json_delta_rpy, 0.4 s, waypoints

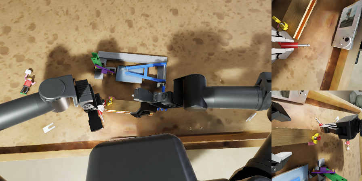R 315 -11 105, 15 69 -71, 98 -21 1, 79. L 315 156 91, -7 -3 -100, -23 97 -1, 16. Camera 146 -2 848, 30 -4 -95, -11 -99 0

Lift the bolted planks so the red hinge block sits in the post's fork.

{"right": {"position": {"x": -0.1, "y": 0.0, "z": 0.0}, "rotation": {"roll": 0.0, "pitch": 0.0, "yaw": -0.1}, "grip": 0.75}, "left": {"position": {"x": 29.4, "y": 17.7, "z": 18.2}, "rotation": {"roll": -7.3, "pitch": 0.8, "yaw": 27.7}, "grip": 0.00}}
